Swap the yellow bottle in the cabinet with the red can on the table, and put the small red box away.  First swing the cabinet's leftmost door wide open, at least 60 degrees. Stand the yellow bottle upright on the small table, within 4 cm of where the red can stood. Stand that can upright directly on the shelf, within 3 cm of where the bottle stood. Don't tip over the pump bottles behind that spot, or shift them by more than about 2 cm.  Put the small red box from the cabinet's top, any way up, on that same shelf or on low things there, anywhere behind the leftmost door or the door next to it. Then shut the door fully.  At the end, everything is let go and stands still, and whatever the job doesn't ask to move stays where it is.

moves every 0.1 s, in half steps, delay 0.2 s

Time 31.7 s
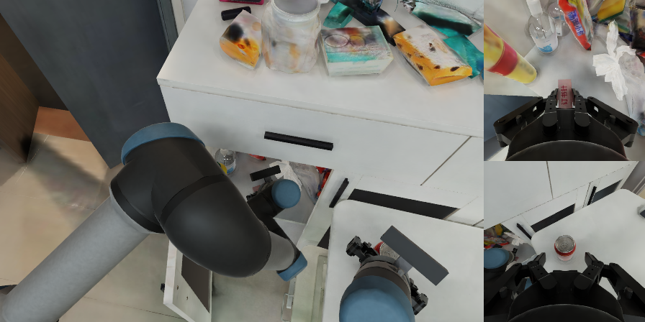C557 R574652289545579542568500426085 L520744374482588544593501536028

hold
hold
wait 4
L501512504
L502522508
L502532510
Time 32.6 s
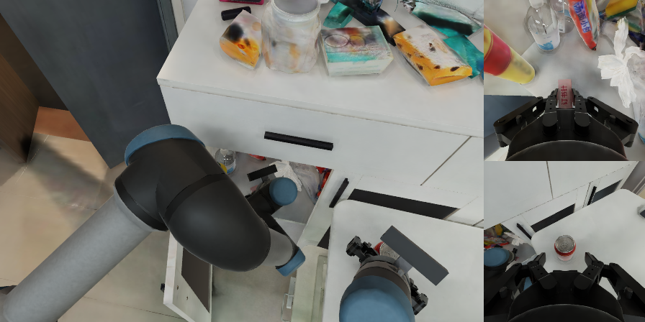C557 R574652289545579542568500426085 L519747376482589543592500539028

L502528510
L504524507
L503520505
L501514504
L501510504
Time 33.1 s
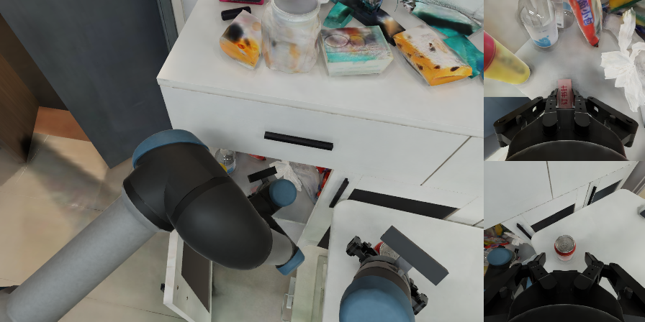C557 R574652289545579542568500426085 L519753378482589543592500539028

L501506504
L502504502
hold
hold
L500500500502500500520
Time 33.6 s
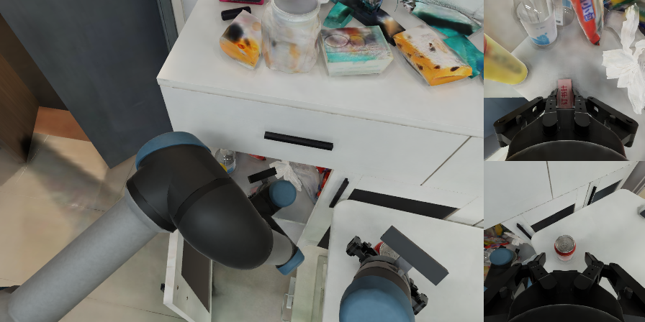C557 R574652289545579542568500426085 L519755378482589543592500539028

L500502500502500500520
L500502500500500500520
L502502500500500500512
L500488498500500500537
L499476496500500500537
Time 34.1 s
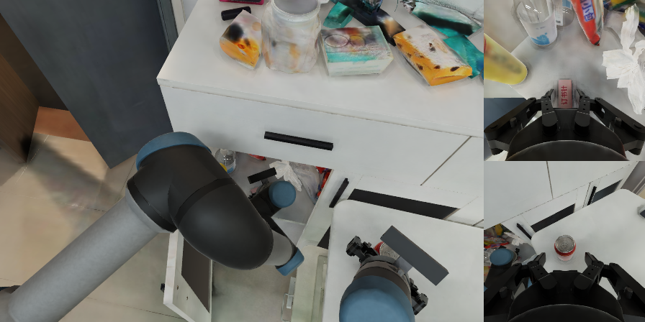C557 R574652289545579542568500426085 L519755378482588543592500539048

L499466494500500500535
L501464494500500500522
L501462494500500500509
L503462493
L503464495
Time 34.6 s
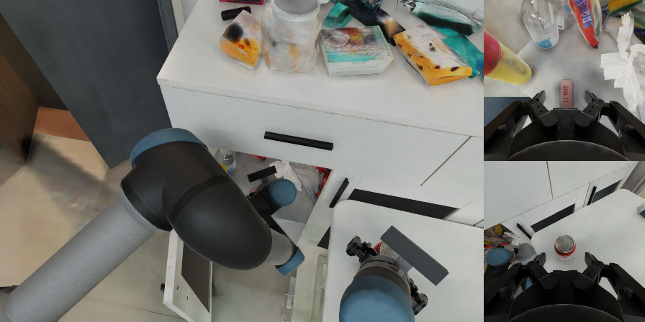C557 R574652289545579542568500426085 L518751377482588543592500539084

L504476497
L502486500
L502492500
L504494499
L504494499
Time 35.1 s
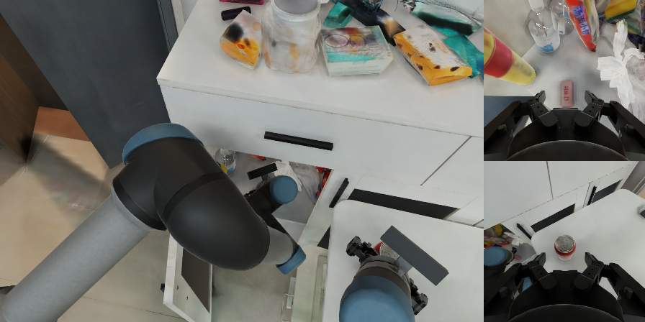C557 R574652289545579542568500426085 L518746377482589543592500539084

L504494499
L502496500
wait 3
L496496499502498502500
L482486491506492507500
L464472483511482514500
L448454474517474521500
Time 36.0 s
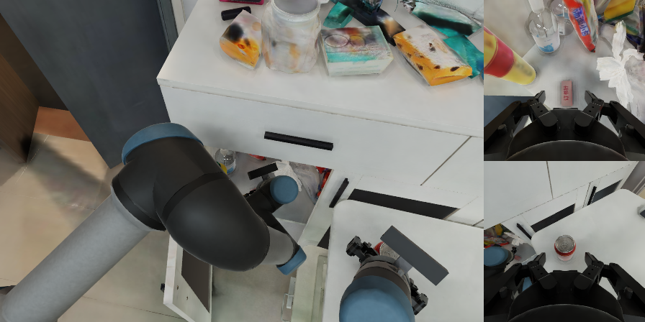C557 R574652289545579542568500426085 L518745376481588543592500540084

L437438470524470526500
L432424467530470527500
L432412467538474527500
L439406470540480525500
L448406476541486522500
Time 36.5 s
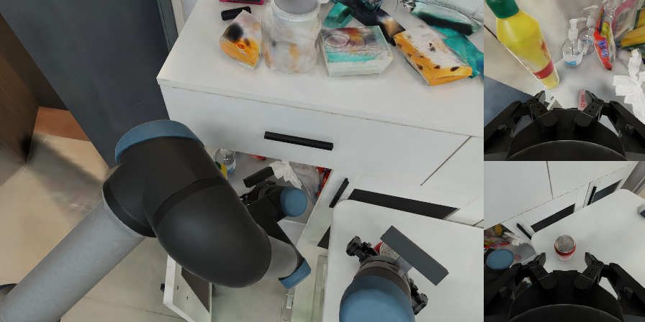C557 R574652289545579542568500426085 L506733370457575551581507558084

L460416482536490517500
L473432485531494512500
L484456491518498507500
L493480495509500502500
L498496500
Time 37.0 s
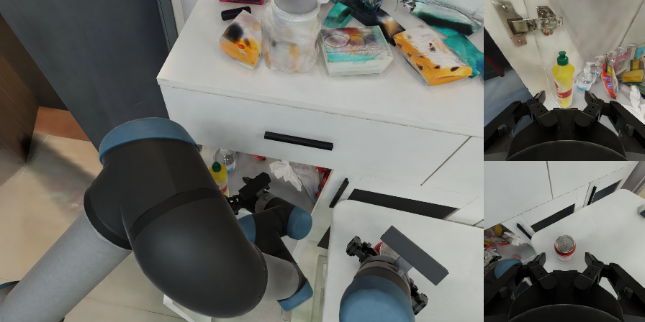C557 R574652289545579542568500426085 L496715365442552563574501567084

hold
hold
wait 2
L491506508
L485512515
L478516523
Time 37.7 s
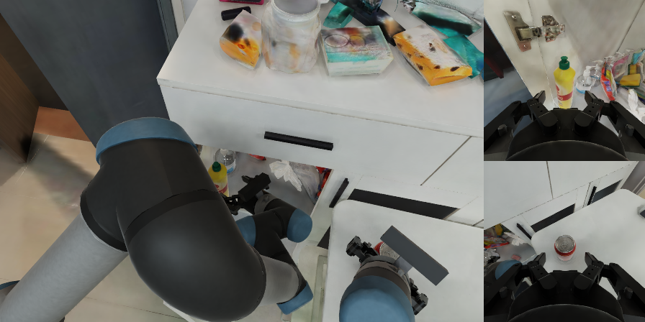C557 R574652289545579542568500426085 L495713365442550565574500567084

L478516523
L480514520
R505510505 L483512518
R512520510 L485512515
R515528513 L487512515
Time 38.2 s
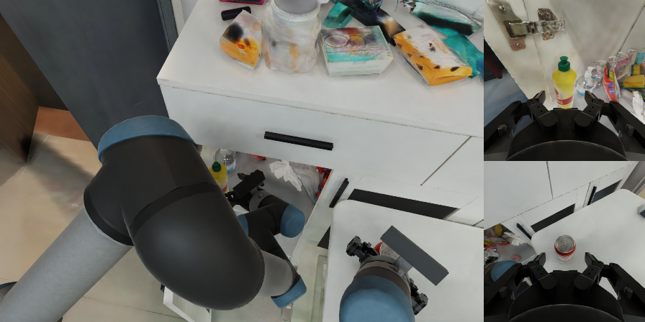C557 R575652289545579542568500426085 L492715369442550565575500567084

R515526513 L487512515
R515526513 L487512515
R517528513 L485510515
R517528513 L485512515
R517528513 L487510515
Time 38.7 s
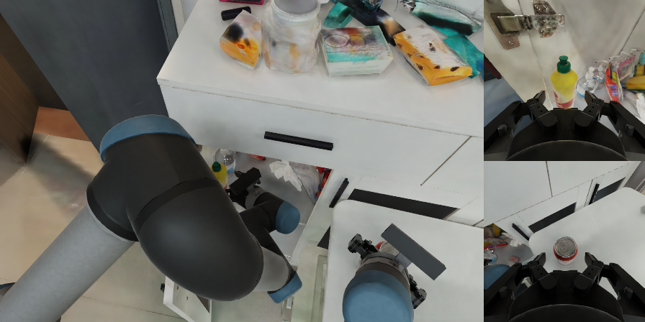C557 R578658292545579542568500426085 L489717372442550565575500567084

R512518508 L490510510
R512520508 L486506513
R512520508 L481504518
R515528513 L478504523
R510518508 L485504515
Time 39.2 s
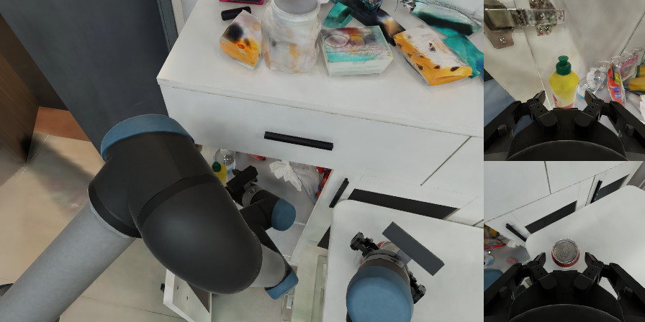C557 R580662295545579542568500426085 L487719375442550565575500567084

R507514507 L488504513
R507510505 L488504511
R507510505500500500489 L488504511500500500487
R505506503500500500489 L489504508500500500487
R502502502500500500489 L495504503500500500488
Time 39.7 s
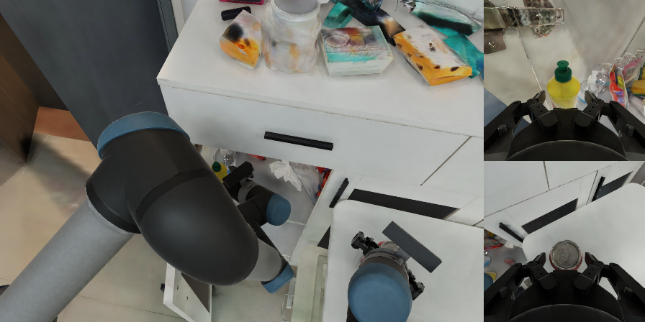C557 R582666296545579542568500426085 L484719378442550565575500567084

L494504501
R502498502500500500460 L496502501498500500460
R502498502500500500460 L496502501498500500460
R502496502502500500460 L498500500500500500460
R500496500502500500460 L500498500500500500460
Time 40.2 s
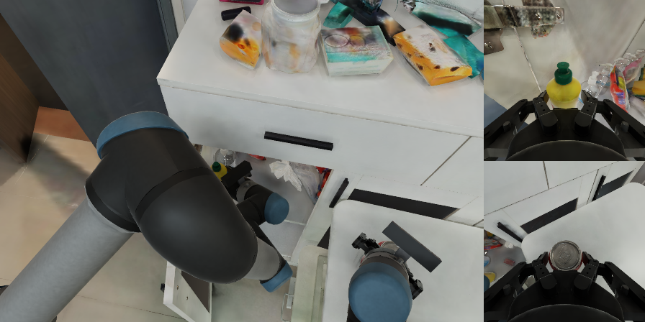C557 R583667297545579541568500426068 L483719379443550565575500566064

R500484500500500500460 L502488498500500500460
R500476500500500500460 L503478495500500500460
R500474500 L504478497
R500474500 L509478492
R500470502 L513478485
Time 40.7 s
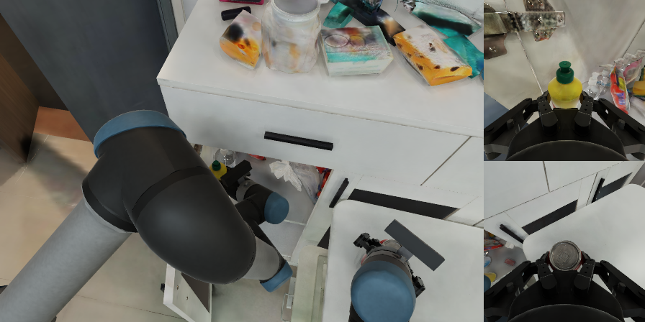C557 R583664297545579541568500427063 L483717378442550565575500567058

R501462504 L516474480
R500460502 L516474480
R500460502 L516474480
R500460502 L518472480
R501462504 L518472480
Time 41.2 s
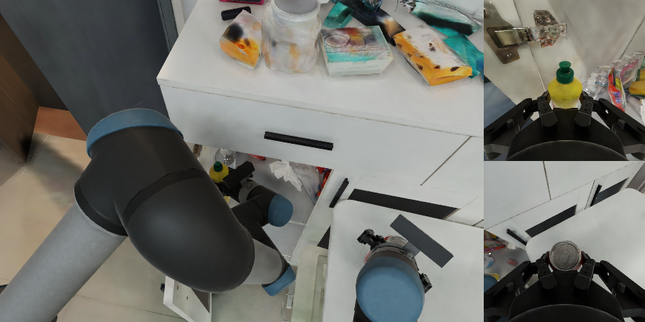C557 R583658296545579541568500427063 L485714375442550565575500567058

R500462502 L516474480
R500474502 L512482487
R500486502 L507488494
R500494502 L504494501
R500494502 L504494501
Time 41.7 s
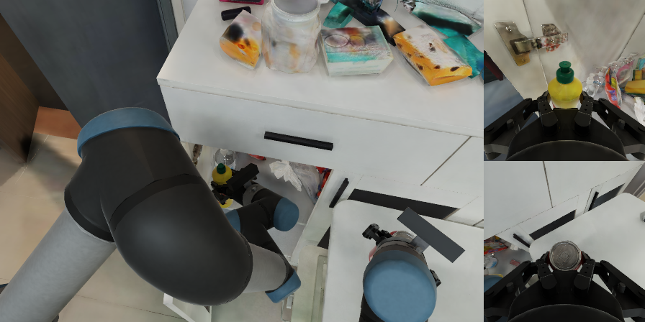C557 R583652297545579542568500427063 L488710371442550565575500567058

R500496502 L504494501
R500496502 L504494501
R500496502 L502496502
hold
hold
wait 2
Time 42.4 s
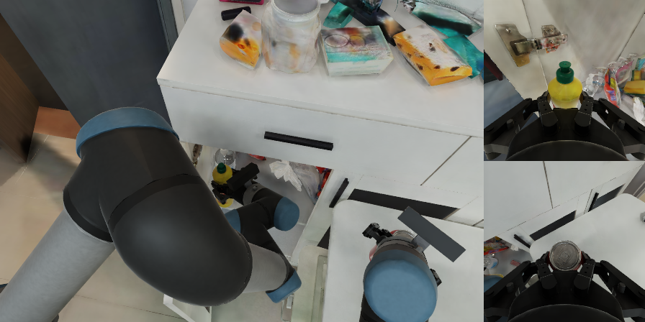C557 R583651297545579542568500427063 L488710371443550565575500566058

L507488486500504500490
L523462451500514500490
L536432405500528500490
L539412372500538500490
L529410363500540500490
L515422381500536500490
L504448418500526500490
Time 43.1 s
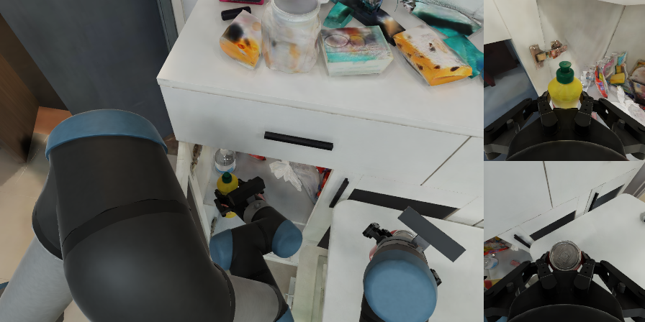C557 R583651297545579542568500426063 L494698354454550573585500553058

L501476463500512500490
L500494490
hold
hold
hold
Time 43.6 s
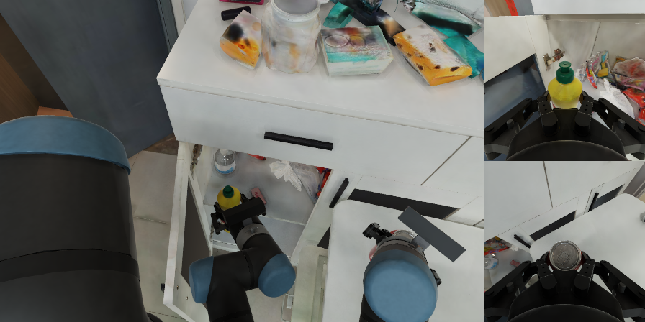C557 R583651297545579542568500426063 L495689341465550579591500540058

hold
L500494502
L503472505498504500490
L508438509496508499490
L509404513494514499490
L507376515491518498490
L499352516491522498490
L489334515493524497490
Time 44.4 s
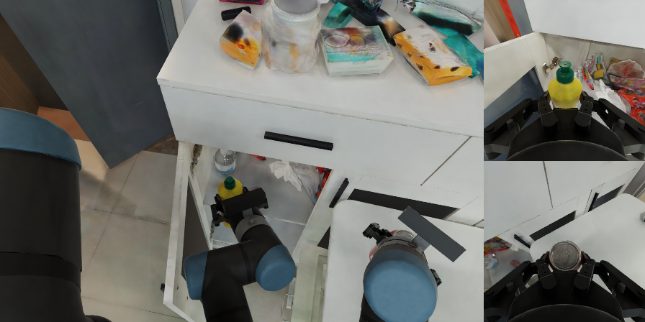C557 R583651297545579542568500426063 L496677342470553580594500535058

L476324511495526497490
L464320505498530498490
L451322500502530498490
L442332493506530499490
L437346490508528500490
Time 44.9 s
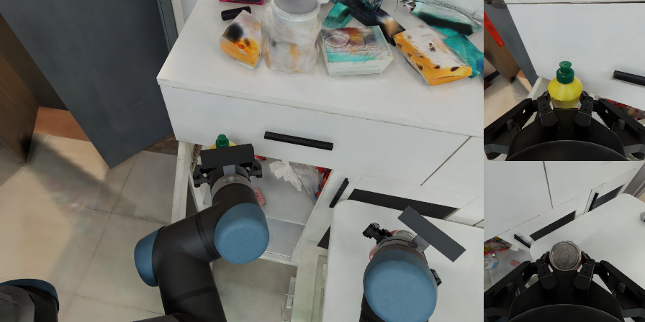C557 R583651297545579542568500426063 L492639344488556582599500515058

L438366488509526502490
L442390487508520500490
L453418487506514501490
L468450492504508501490
L485480497
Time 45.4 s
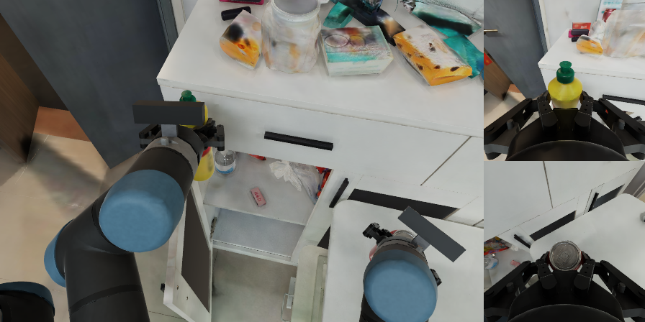C557 R583651297545579542568500426063 L479608342504551586600500495058

L496496501
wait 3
R494502509500498500490
R477506535500490500490
R445512572500480500490
R410526608498468500490
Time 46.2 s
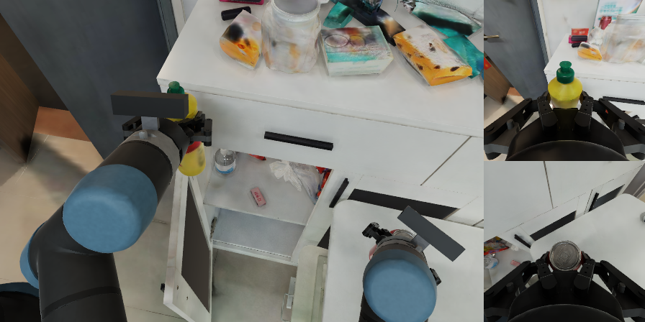C557 R582651298545579542568500427063 L477604341506550586600500493058

R374542632498460500490
R343564640498452500490
R313584636500450502490
R293604617500448500490
R286616594500450500490
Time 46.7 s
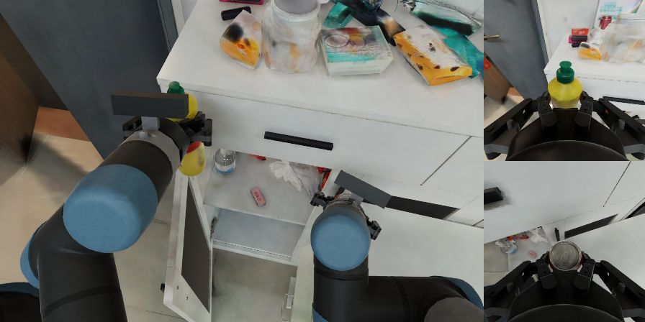C557 R557659323532579553586500448063 L477604341506550586600500493058

R293624564500454500490
R316616539500462500490
R353598518500470500490
R407566507498480500490
R459534500498490500490
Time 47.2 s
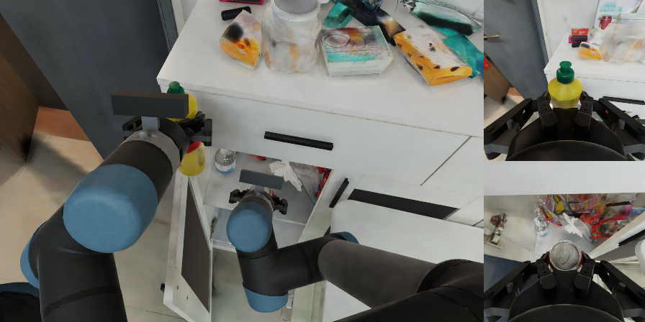C557 R513683341512578561598500481063 L477604341506550586600500493058

R490512500
R500506498
R500506498
R500506498
R500506498
R500506498
hold
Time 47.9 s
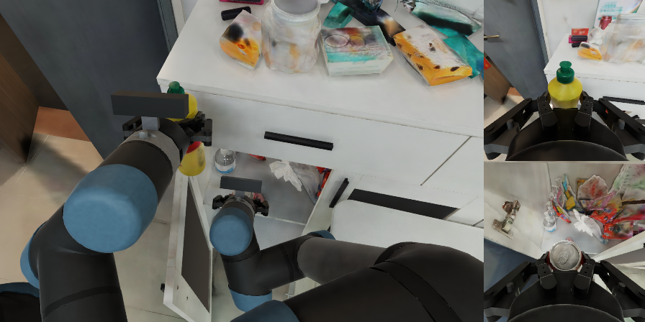C557 R505689341508579561599500487063 L477604341506550586600500493058

hold
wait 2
R496510511500496500490
R481538538498488500490
R461576577498476500490
R446614607498466500490
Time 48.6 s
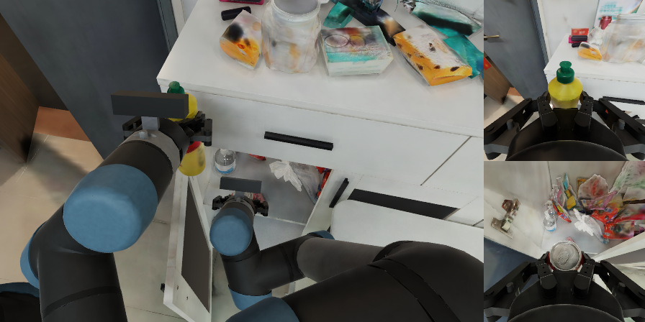C557 R504691342507579561599500489063 L477604341506550586600500493058

R442638616500460500490
R447652611500458500490
R456648593502460500490
R468626572502466500490
R480584543502478502490
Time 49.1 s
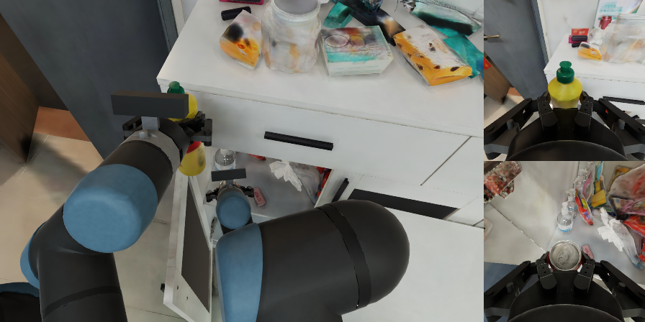C557 R492718364490580560599500516063 L477604341506550586600500493058

R494538520502490502490
R501508506
R503498504
R503500504
R503500504
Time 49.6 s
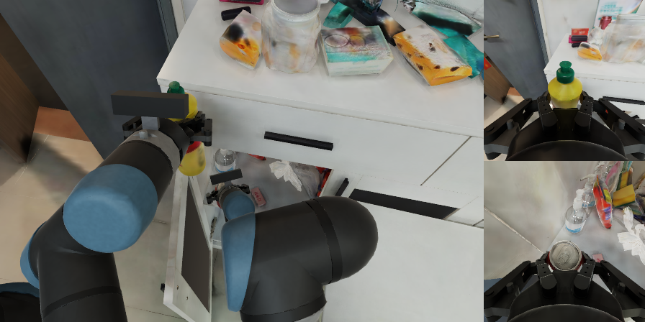C557 R488732371482579559596501529063 L477604341506550586600500493058

hold
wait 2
R498506511500496500490
R494512520500492498490
R491516526500488498490
R489516527500488500490
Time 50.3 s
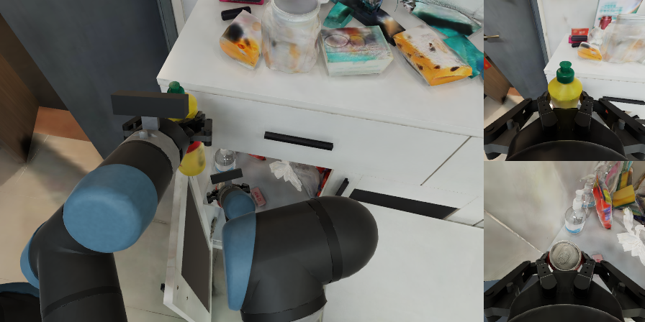C557 R489733372481579559595500530063 L477604341506550586600500493058

R489516529500488500490
R489518529500488500490
R490514522500490500490
R494514511498494500490
R498514502
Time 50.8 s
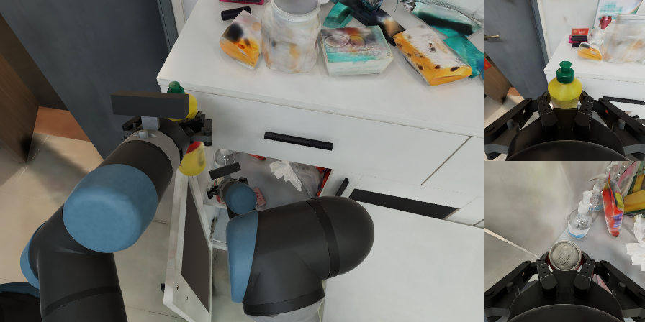C557 R486736379476579557592500539063 L477604341506550586600500493058

R500514500
R500512500
R498508500
R498506500
hold
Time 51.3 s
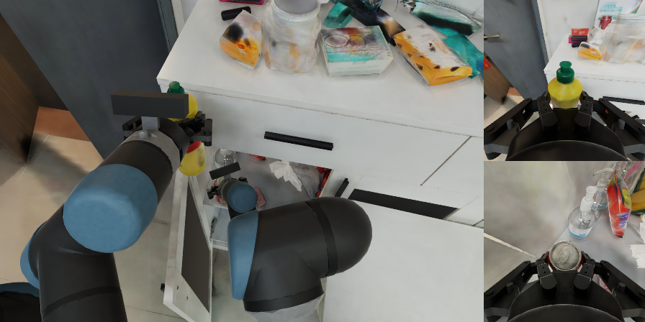C557 R486739380476579556592500540063 L477604341506550586600500493058

hold
R500500498500500502514
R500500498500500502511
R500500500500500500511
R500502500500500500509
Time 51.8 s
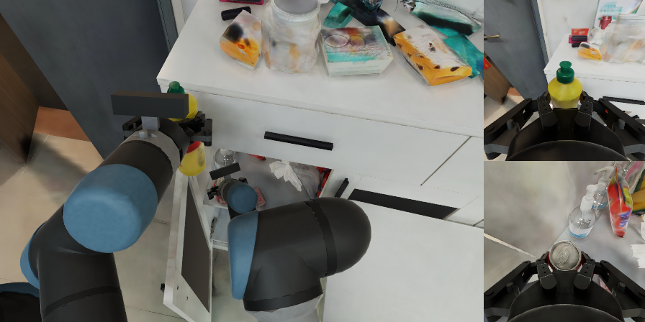C557 R486739380475579556592500540064 L477604341506550586600500493058

R501490496
R502478491500502500500
R504468489500504500500
R504464491
R504462491500506500500
